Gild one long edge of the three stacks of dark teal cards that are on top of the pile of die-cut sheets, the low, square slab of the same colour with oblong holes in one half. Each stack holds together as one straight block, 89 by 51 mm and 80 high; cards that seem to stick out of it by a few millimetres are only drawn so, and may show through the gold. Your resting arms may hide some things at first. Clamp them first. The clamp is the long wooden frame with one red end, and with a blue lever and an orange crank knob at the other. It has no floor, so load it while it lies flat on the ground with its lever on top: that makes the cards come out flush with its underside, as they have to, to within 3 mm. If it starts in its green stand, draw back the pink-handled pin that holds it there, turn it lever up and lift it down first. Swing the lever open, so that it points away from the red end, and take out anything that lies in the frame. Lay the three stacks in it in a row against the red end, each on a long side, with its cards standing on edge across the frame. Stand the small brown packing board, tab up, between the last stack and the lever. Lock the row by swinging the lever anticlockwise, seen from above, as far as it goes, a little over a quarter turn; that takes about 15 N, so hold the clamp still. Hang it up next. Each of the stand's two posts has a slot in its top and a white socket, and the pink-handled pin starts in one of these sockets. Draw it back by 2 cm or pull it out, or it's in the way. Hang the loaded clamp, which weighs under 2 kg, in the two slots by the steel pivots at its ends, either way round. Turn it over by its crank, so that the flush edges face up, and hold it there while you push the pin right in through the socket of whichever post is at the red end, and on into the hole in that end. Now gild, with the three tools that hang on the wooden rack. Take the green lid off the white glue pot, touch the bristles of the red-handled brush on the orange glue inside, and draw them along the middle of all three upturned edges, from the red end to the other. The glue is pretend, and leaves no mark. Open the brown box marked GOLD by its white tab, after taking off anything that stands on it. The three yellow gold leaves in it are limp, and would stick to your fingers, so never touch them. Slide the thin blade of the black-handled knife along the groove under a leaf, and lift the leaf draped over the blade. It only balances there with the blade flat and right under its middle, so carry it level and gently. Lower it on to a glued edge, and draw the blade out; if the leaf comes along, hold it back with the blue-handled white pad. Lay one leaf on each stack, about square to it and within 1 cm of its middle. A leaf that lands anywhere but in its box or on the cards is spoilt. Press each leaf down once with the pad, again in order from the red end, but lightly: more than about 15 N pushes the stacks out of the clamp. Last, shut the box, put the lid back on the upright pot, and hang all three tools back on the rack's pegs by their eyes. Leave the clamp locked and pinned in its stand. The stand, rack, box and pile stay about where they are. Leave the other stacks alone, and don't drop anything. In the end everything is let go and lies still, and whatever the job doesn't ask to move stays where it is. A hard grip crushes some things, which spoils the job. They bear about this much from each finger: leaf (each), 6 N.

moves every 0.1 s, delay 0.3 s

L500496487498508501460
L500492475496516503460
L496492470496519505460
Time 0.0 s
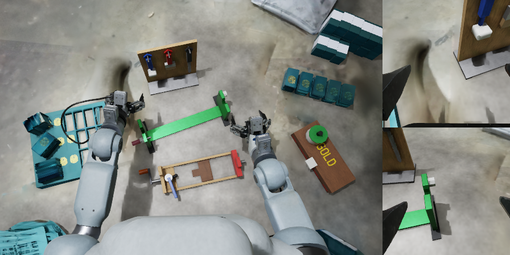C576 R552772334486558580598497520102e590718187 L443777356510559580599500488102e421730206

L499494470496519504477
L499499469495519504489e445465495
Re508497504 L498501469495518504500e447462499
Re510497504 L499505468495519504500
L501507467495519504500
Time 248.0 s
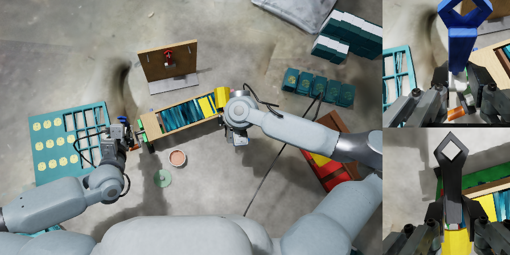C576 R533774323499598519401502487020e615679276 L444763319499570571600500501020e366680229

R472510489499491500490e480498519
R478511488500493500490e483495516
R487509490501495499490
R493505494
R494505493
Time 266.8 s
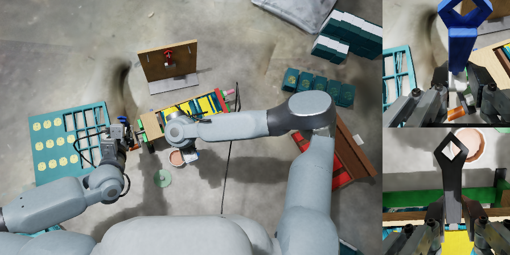C576 R492787307497599514407502463020e578678302 L444763319499570571600500501020e366680229

R510499472
R509499473
R510499473498499500490e504494501
R509499474e502492502
R509498480
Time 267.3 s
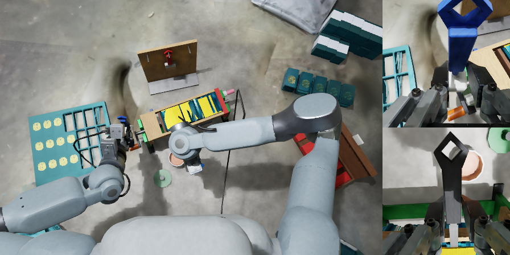C576 R496786296498599512407503464020e582679300 L444763319499570571600500501020e366680229

R506498485
R505498487
R505499488
R504499489e497493504
R503499491e495491505
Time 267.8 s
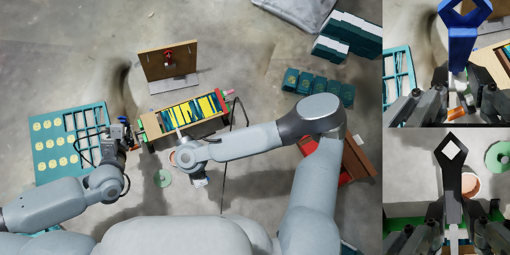C576 R500785286498599511407502463020e584677300 L444763319499570571600500501020e366680229

R502498494
R503498494
R503498494
R502498495
R501499498e496494503
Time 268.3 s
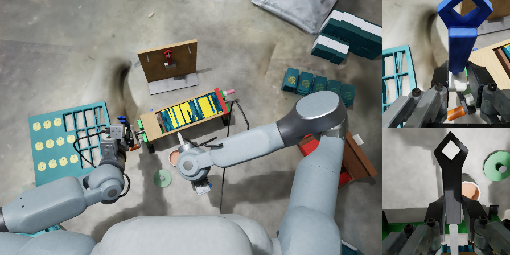C576 R501785281498599511407502463020e583676301 L444763319499570571600500501020e366680229

Re496494504
hold
hold
hold
hold
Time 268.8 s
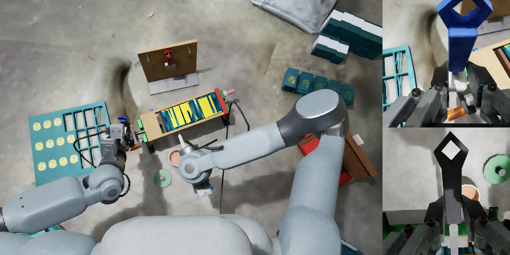C576 R502785279498599511407502463020e584674301 L444763319499570571600500501020e366680229

R498485509498506505490
R498470517496513510490
R498462525497515511490
R497461523497515512490
R497463523497515512490
R499464523497515512490
R498466523498514512490
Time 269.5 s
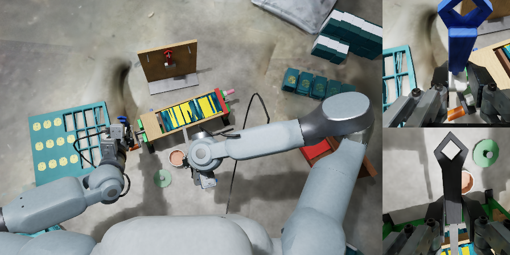C576 R502773285487599507403488479020e596668296 L444763319499570571600500501020e366680229

R498469523498514512490
R498473523497515512490
R499476524497515511490
R499480523497515511490
R500483523496515512490
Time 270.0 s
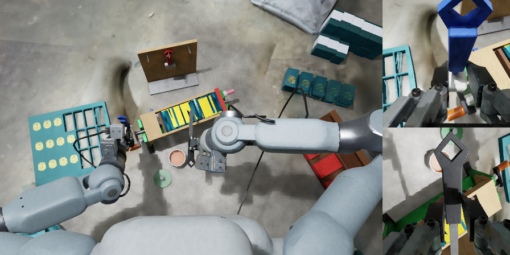C576 R501757296467594507406467507020e614662284 L444763319499570571600500501020e366680229

R501488523496515512490
R501491524496515511490
R501495522496516511490
R501498523496516511490
R502501521496515511490
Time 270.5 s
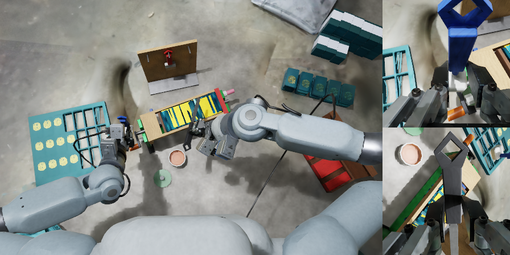C576 R500747307450586513421449533020e623661273 L444763319499570571600500501020e366680229

R502501522496515511490
R502502521496515511490
R502502522496515511490
R502503521495515511490
R502503522496515511490
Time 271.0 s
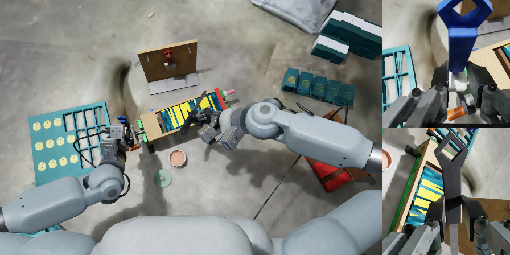C576 R499745319437574523445437555020e627664266 L444763319499570571600500501020e366680229

R502503522496515511490
R502503521495515510490
R502503521496515510490
R501502521496515511490
R501503520496515511490
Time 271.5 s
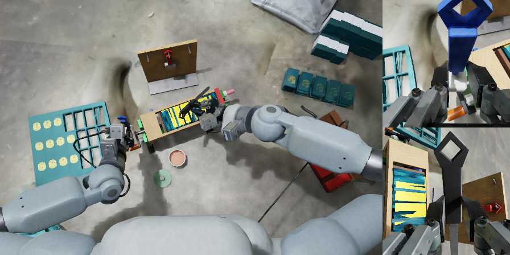C576 R499744330431562537477433570020e628668262 L444763319499570571600500501020e366680229

R501502521496515511490
R500503520496514512490
R501503520496514511490
R501503520495515511490
R501502521496515511490
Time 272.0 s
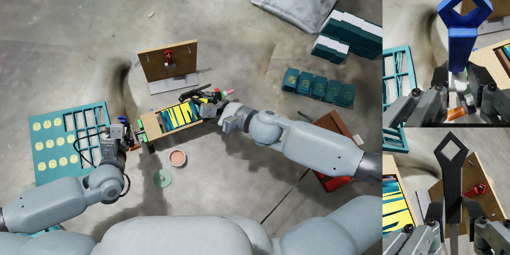C576 R500744342431550552511436576020e627675261 L444763319499570571600500501020e366680229

R501504520496515511490
R501507520496515511490
R499509520496514512490
R500511520496514512490
R502514521496515511490
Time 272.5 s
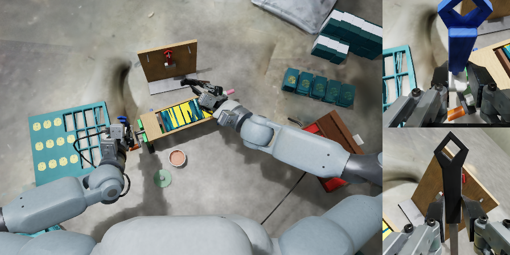C576 R501744353438540567544447572019e623683262 L444763319499570571600500501020e366680229

R501516521496515511490
R500519520496515511490
R501522521496515511490
R502525521496515512490
R503527521496515512490
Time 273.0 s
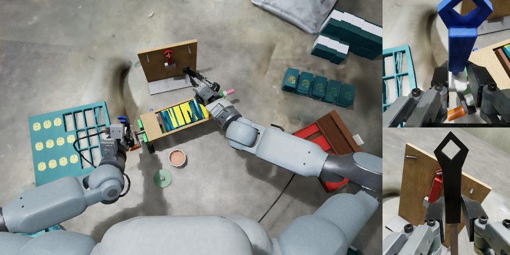C576 R501749364450532580572464559019e614696263 L444763319499570571600500501020e366680229

R503527519496514510490
R503524516496511508490
R503520514497509507490
R504512508499506503490
R502511506499505502490
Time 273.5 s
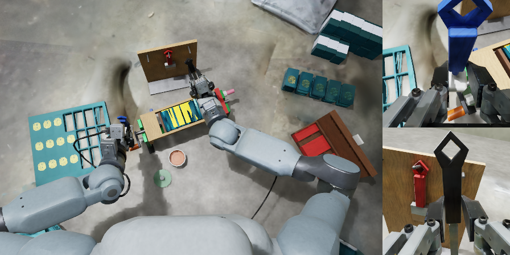C576 R501760374465529589590484541019e601709264 L444763319499570571600500501020e366680229

R502510507498505504490
R501510506498505504490
R503509505499504502490
R501509504499503502490
R502508505499504503490
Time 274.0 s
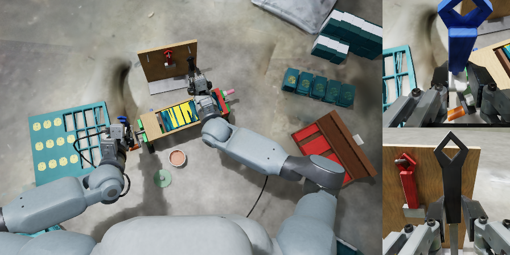C576 R502766378472529592595493531019e593714264 L444763319499570571600500501020e366680229

R502507505499504503490
R501507504499503502490
R502505502
R502503500
R502502500
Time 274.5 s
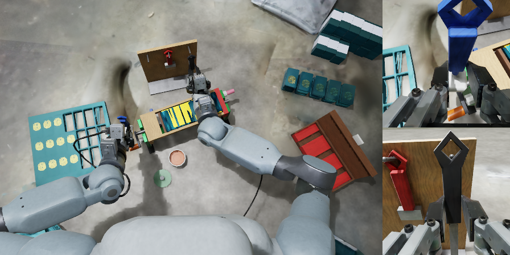C576 R502769381476529593597497526019e589717264 L444763319499570571600500501020e366680229

R502501500
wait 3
R499502502
R497504504499500500490
R496504504
R497501506
R498501508
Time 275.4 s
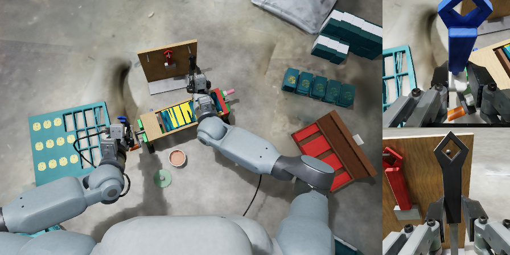C576 R502771381477529593597498525020e588717264 L444763319499570571600500501020e366680229

R498500507
R498499507
R497500508
R497499507
R498500507
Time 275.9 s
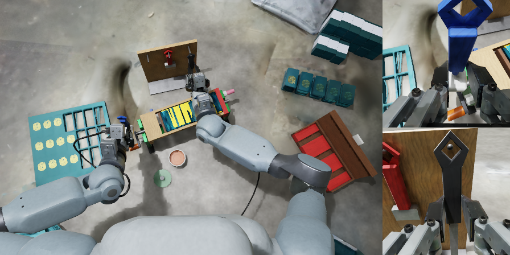C576 R501772384477530593597498525020e586718265 L444763319499570571600500501020e366680229

R498500508
R498500507
R498499508
R497500508
R498499507
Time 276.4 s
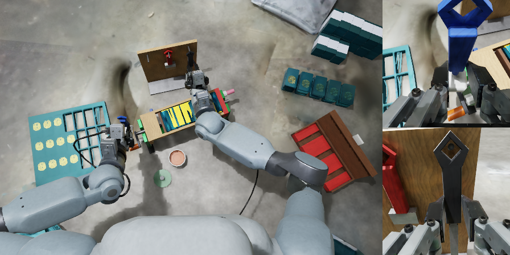C576 R501773386477530593597498525020e584718266 L444763319499570571600500501020e366680229

R498500507
R497500508
R497499507
R498501506
R499504504
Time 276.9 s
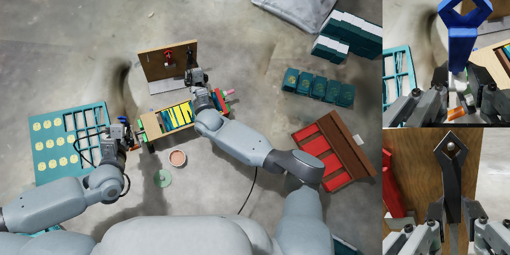C576 R500774389477530592597498525020e582718268 L444763319499570571600500501020e366680229

R499502503
hold
hold
hold
hold
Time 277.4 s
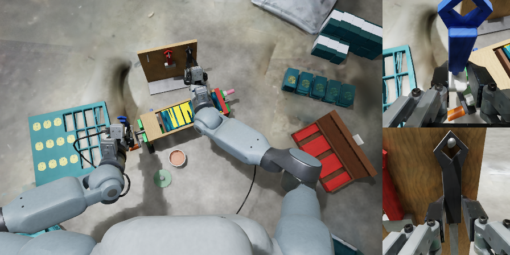C576 R500775391477530593597498525020e580718269 L444763319499570571600500501020e366680229

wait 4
R500500500499500500526
R500500500499500500526
R500499500500500500522
R501500500500500500508
hold
hold
hold
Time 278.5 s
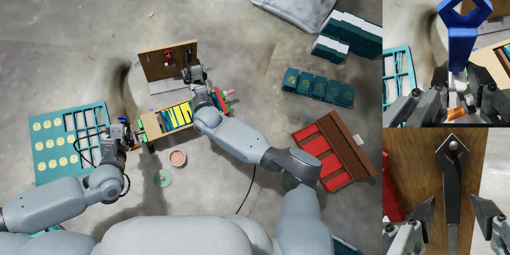C576 R499775391477530592597498525043e580718269 L444763319499570571600500501020e366680229

hold
hold
hold
hold
hold
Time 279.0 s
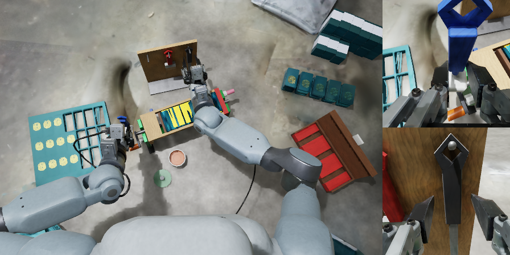C576 R499775392477530592597498525044e580718269 L444763319499570571600500501020e366680229

hold
hold
R504497486
R508493473500501500500
R515494468498503500521
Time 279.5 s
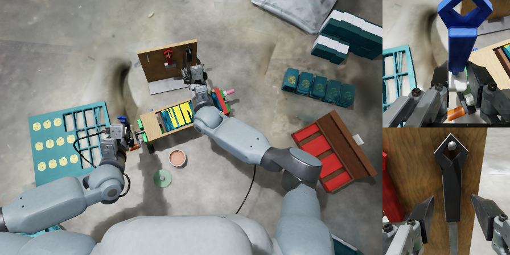C576 R499775392477530592597498525044e581718268 L444763319499570571600500501020e366680229

R517494469497505501521
R524495476496508501515
R527498481496510500505
R529499485496510500500
R530501485495510501500
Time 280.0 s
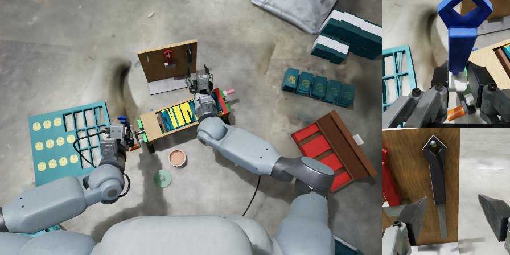C576 R508772380484533593598499518062e589718262 L444763319499570571600500501020e366680229

R532500485495511501500
R531499485495511500500
R531500485495511500500
R532500486496511501500
R532500486496511501500
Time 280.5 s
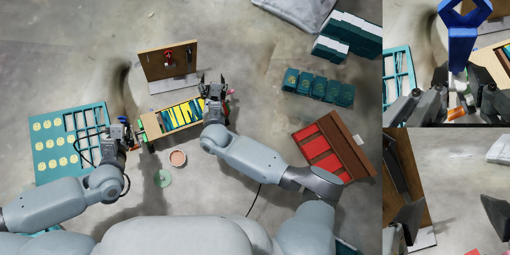C576 R524773372502541591600500498065e594718255 L444763319499570571600500501020e366680229

R532500485495511501500e509497494
R531500486495511502500e509497494
R532499487496511502500
R532499486496511502500
R533500485496511502500
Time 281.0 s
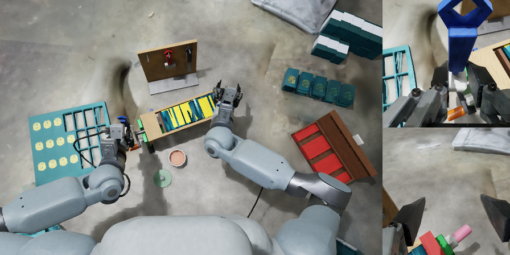C576 R541773364519549585598500478065e598718251 L444763319499570571600500501020e366680229

R532500486496511502500
R532500486496511502500
R532499486496511502500e503503484
R533499486496511502500e502504482
R533501485496512503500
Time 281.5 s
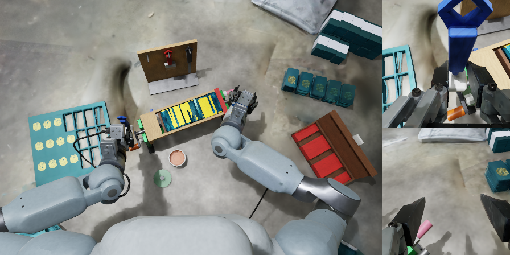C576 R557773356533556575591501459065e602717246 L444763319499570571600500501020e366680229

R534501486496511503500
R534500486496510503500
R534499486497510502500
R533499486497509502500e506499484 L513500505500502500490
R533500486496509503500e506499482 L526500511500503500490
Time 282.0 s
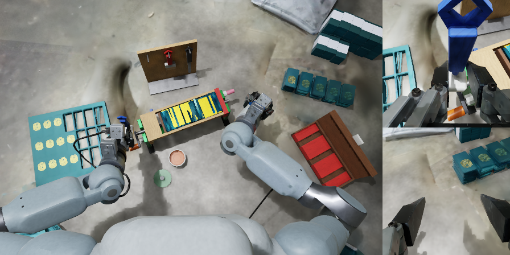C576 R574774348544564563581501442065e605716240 L444763319499570571600500501020e366681230

R535501485496509504500 L533500515501504500490
R535499486497508503500 L532501515501504500490
R534499486497508503500 L531501513500504500490
R533500486497508503500 L531500514500504500490
R535499486497507503500 L532501514500504500490
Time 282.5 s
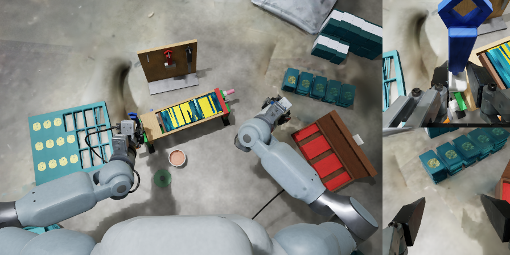C576 R591774340549570551571501430065e609714233 L455763323502570572600500497020e371689234

R534500485497507503500e512489485 L531501514500504501490
R534499486498506503500e512488485 L531501514500504501490
R533501486497506504500 L532501515500504500490e523522514
R536500486497505503500 L532502514500504500490e523521513
R536499486497505503500 L530501515500504500490
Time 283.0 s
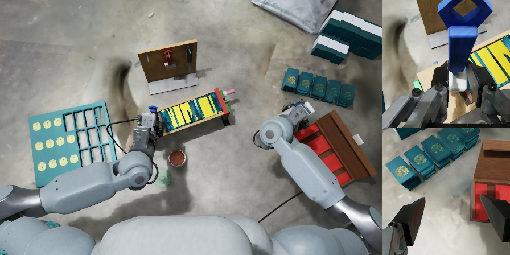C576 R608774333550576541562501421065e617707228 L472763329508570571599500489020e381700243

R536500484497505503500 L530501515500504500490
R536500486497504503500 L531501515500504500490
R536501485497503503500e520469492 L532502513500504501490
R537500485497503503500e520466493 L531501514500504501490
R537500484497503502500 L531501514500504500490
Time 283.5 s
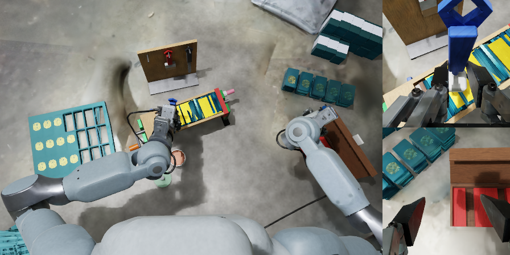C576 R624774325547582533555502416065e624698221 L488764335513570570598500482020e392709250

R537501484497503502500 L531501515500504500490
R537501484497503503500 L531502514500504501490
R538500484497502503500e513464495 L532502514500504501490
R535500485497501503500e512465496 L529502513500504500490
R530501486497501502500 L524502511e515494522
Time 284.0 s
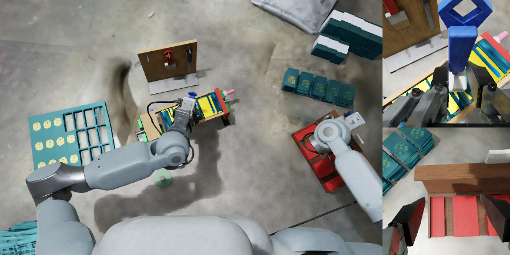C576 R640775318543586527551502414065e632683217 L505764341518570569597500474020e404714260

R524501488 L518502510500502501490e511492521
R515501493 L510500507
R512501494499500501500 L505504504
R511501494 L505508502
R514500494499501500500 L507507502500501500490e502494509
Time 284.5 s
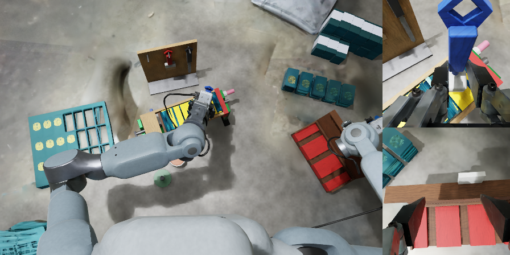C576 R654774312539589524550501413065e637669214 L518765346522570568595500469020e414713268

R510502494498501501500 L505506502e500493510
R510501496 L503505503
R510500496 L504505502
R509501495499500501500 L505505502500501500490
R508501495 L505505502
